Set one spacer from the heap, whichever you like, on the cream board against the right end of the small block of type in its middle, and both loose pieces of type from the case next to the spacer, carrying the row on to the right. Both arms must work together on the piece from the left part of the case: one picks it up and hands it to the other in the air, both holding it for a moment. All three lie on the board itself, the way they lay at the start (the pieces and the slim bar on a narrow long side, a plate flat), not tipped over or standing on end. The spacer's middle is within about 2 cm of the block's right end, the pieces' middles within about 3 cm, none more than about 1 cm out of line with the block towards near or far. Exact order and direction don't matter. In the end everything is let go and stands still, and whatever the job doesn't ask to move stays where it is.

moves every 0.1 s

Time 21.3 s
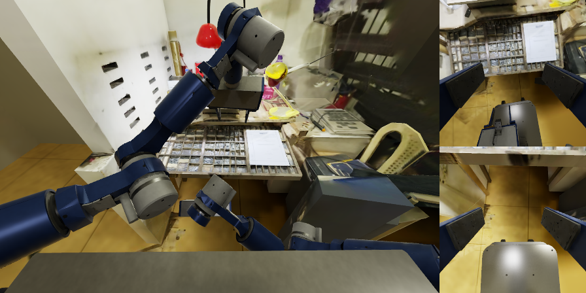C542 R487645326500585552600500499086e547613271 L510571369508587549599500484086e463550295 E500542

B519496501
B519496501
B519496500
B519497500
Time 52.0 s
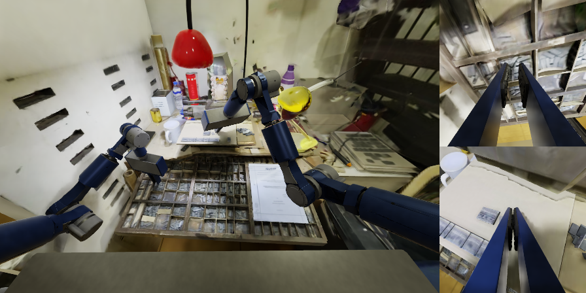C541 R498589381475577558593501538001e555576299 L425648354502600503596499473013e394600295 E500542

L500504500
L500505500
R500501500 L500505500
L500504500
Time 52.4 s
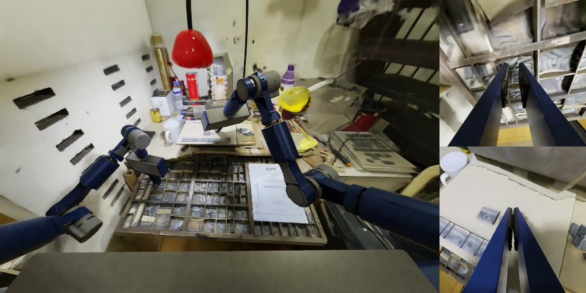C541 R498590381475578558593501538001e555577299 L425650354502600503596499473013e394600294 E500542

L500504500
L500504500
R500501500 L500504500
L500503500
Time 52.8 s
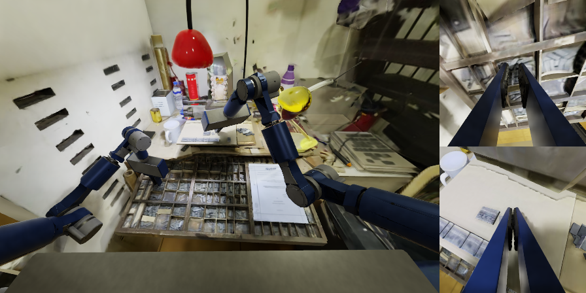C541 R498590381475578558593501538001e556577299 L425651354502600503596499473013e394601294 E500542

hold
hold
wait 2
L500502500
L500504500
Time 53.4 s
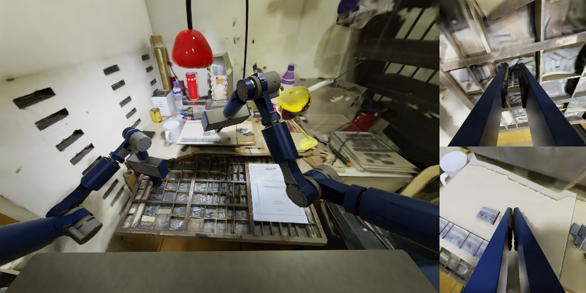C541 R498590381475577558593501538001e556577299 L425652354502600503596499473013e394601293 E500542

L500504500
L500503500
hold
hold
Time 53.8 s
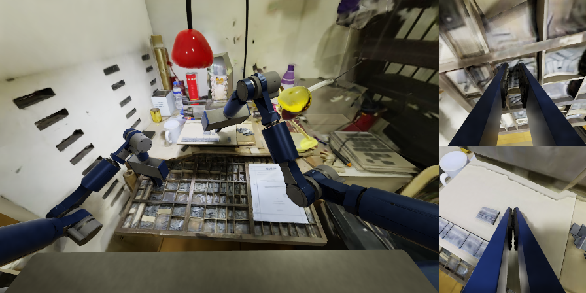C541 R498590381475577558593501538001e556577299 L425653354502600503596499473013e394602293 E500542

hold
hold
R500499500500499500514 L500500500500500500487
R500499500500499500508 L500500500500500500487
hold
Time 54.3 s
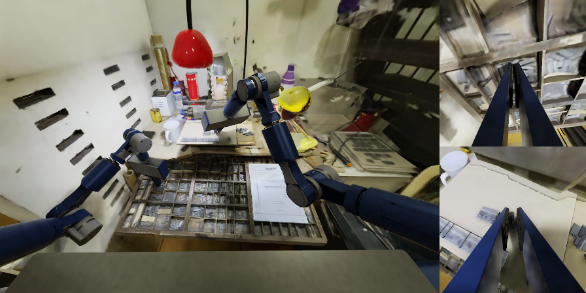C541 R498590381475577558592501538009e556577299 L425653354502600503596499473002e394602293 E500542

hold
hold
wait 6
R500498500 L500494498
R500496500 L501488497499499500499
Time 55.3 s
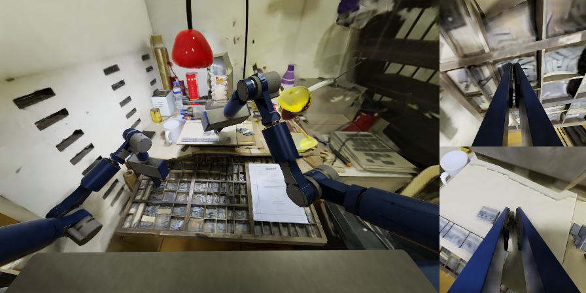C541 R498590381475577558592501539008e556577299 L425653354501600503596499473002e394601293 E500542

R500495500 L500486497
R500496500 L500486497
R500496500 L501486496500499500499
R500495500 L501485496
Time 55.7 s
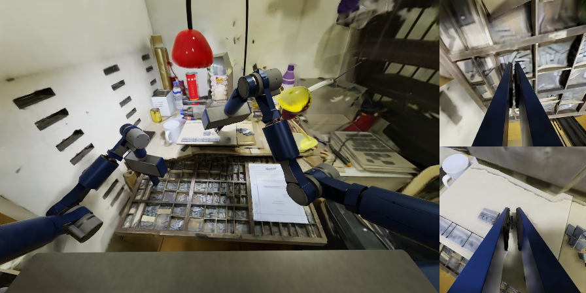C541 R498588381475577558592501538008e556576299 L425647352501600502597499474002e394600294 E500542

R500495500 L501485497500499500499
R500496500 L501487497
R499495496500500501514 L502490494500497500499
R498493492501500501514 L502491491499496501499
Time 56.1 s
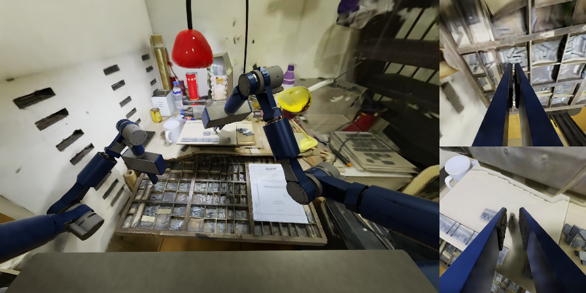C541 R498586380474577558592502539019e556575299 L426642350501600502597500477002e395599295 E500542

R498492491502500501500 L502491489499496501499
R498493490 L503490489499496500499
R498493490502499501500 L503491490499496500499
R497492491 L503491490499496500499
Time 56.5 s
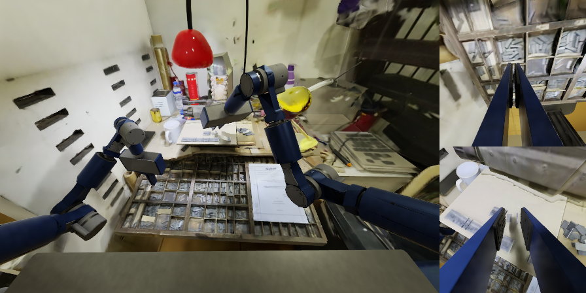C541 R497582376473575560592502539021e555577298 L427638346500600501599500484002e397600295 E500542

R497493491502500501500 L503491489499496500499
R498493491 L503491490500496500499
R497496491503499501500 L504490493500496500499
R496499490504499502500 L505488495500495500499
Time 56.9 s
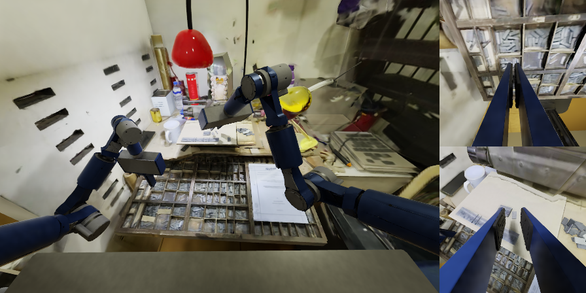C541 R496580372471572563591502540021e555579297 L428634342500600500599500490002e399600295 E500542

R495500489504499502500 L505486496500494500499
R495500490505499502500 L505486496500494500499
R495500490505499502500 L505487496500494500499
R495501490504499502500 L505487496500494500499
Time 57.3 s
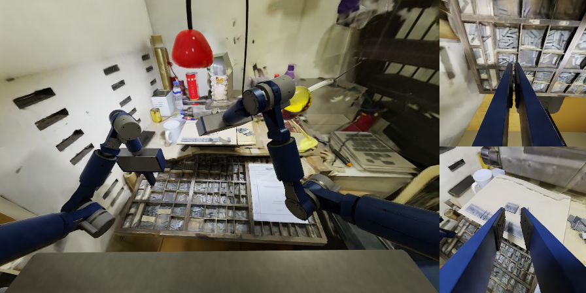C541 R494580367467567567591502542021e556585294 L430629340500600499600500499002e403599297 E500542

R496500491504500502500 L504489497500496500499
R496500491504500502500 L505488499500496500499
R496501491504499502500 L505487499500494500499
R495501490504499502500 L506486500500494500499
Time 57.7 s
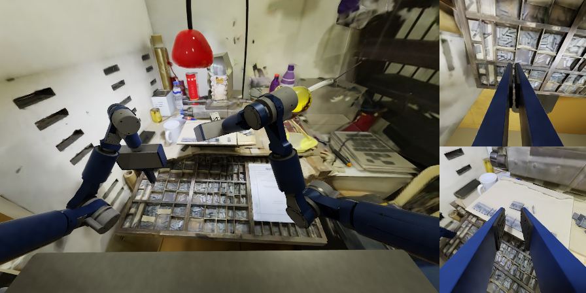C541 R492580363465562570590502543021e557590292 L433624339500600499600500507002e407597299 E500542

R495501490505499502500 L506486500500494500499e503490507
R495500490505499502500 L506486499500494500499e501489507
R496501490504499502500 L505486499500495500499
R496501492504499501500 L504489500500496500499
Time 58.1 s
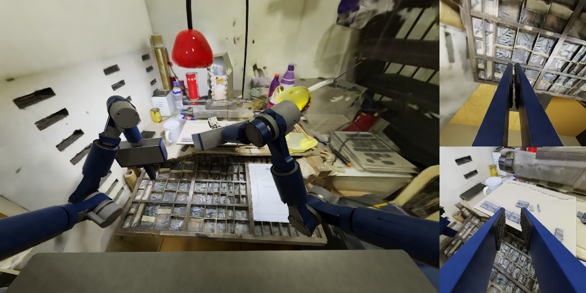C541 R490580359462556574589502545021e559595289 L435618339500600499599500515002e409593301 E500542

R496501492504499501500 L504489500500495500499
R496500491504499502500 L505487499500494500499
R496501490505499502500 L506486499500494500499e500488507
R495501490505499502500 L506486500500494500499e497487507
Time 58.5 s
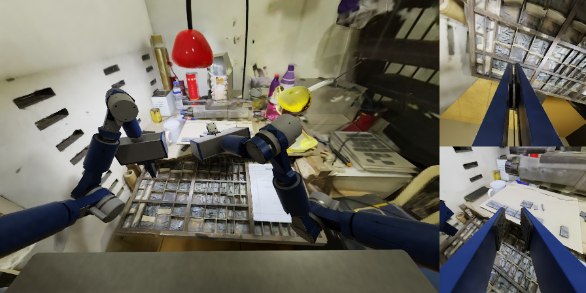C541 R488581355460550577589501546021e561599287 L437613339500600499597500524002e411590303 E500542

R495501490504499502500 L505486500500495500499
R495500490504499502500 L505486499501495500499
R497500492504500502500 L505489499501496500499
R496501492504499502500 L507490500500495501499e498489505
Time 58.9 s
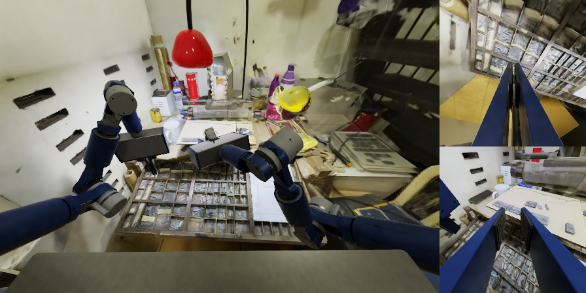C541 R486581352457544579588501547021e563603284 L439608338500600500595500531002e413587305 E500542

R495502490504498502500 L508490501501494501499e498487506
R497501494 L504493501501497500499
L501498500
hold
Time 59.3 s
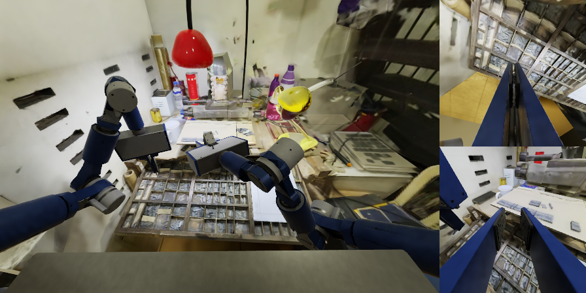C541 R485582349455541579587501549021e565605283 L441607339499600500594501535002e412584307 E500542

hold
L503497501e500496502
L509492504502499501499e499489505
L517486508504497501499e497480509
L523481509505495501499e495471511
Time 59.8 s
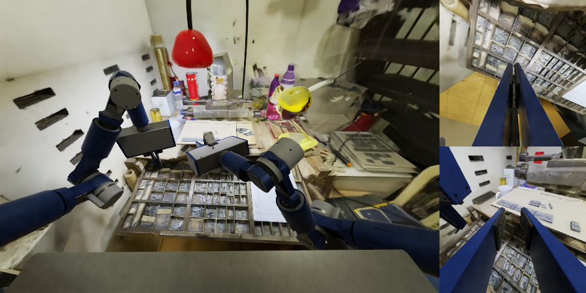C541 R485582349455541579587501549021e565605283 L445604340499600503593500537002e412580308 E500542

L525479507505493501499e494464512
L525480504505491502499e494460511
L523483501504489502499e494457509
L519486498503488502499e494457507
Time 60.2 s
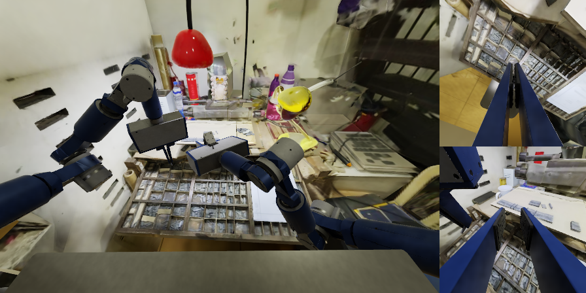C541 R485582349455541579587501549021e565605283 L456595342495599509585500552001e410562313 E500542

L513489497502487502499e495460504
L509492497501488501499e495466502
L505494498501490501499e496474501
L502496499501493501499e498484500
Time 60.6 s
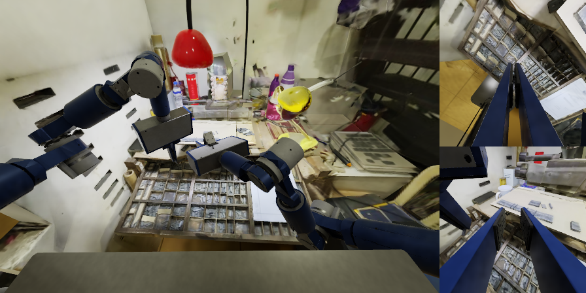C541 R485582349455541579587501549021e565605283 L460593341491599510576500565001e408549314 E500542

Le499494500
hold
hold
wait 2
R491504488505497503500
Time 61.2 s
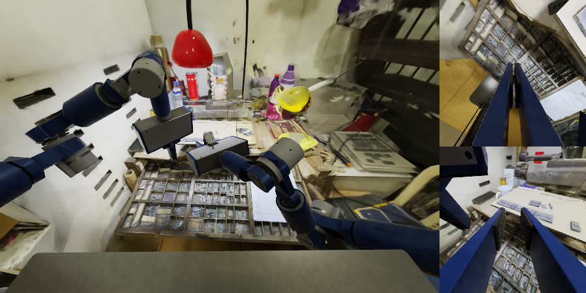C541 R484581349454539580587501549021e565606282 L460592341491599510575500566002e408548314 E500542

R483508476509493506500
R489508483506494503500
R490507485506495504500
R484508477509493506500
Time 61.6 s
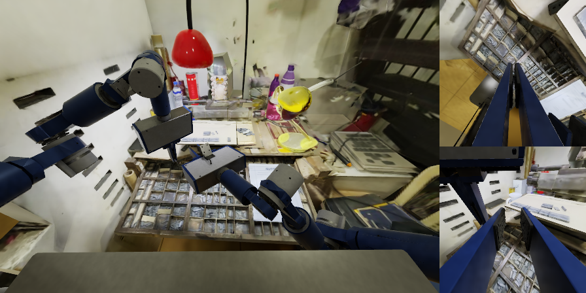C541 R479583341445526579582502557021e573613277 L460592341491599510575500566002e408548314 E500542

R489509483506495503500
R491507487505496503500
R487505484507495504500
R488508483506495503500
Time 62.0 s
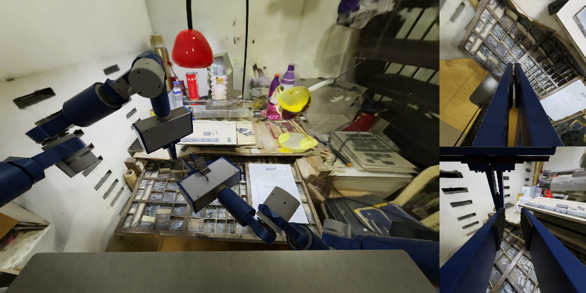C541 R474586334438516577578501562021e579617273 L460592341491599510575500566002e408548314 E500542

R493505491504497502500
R492504499502498501500
R490503502502498501500
R491502502
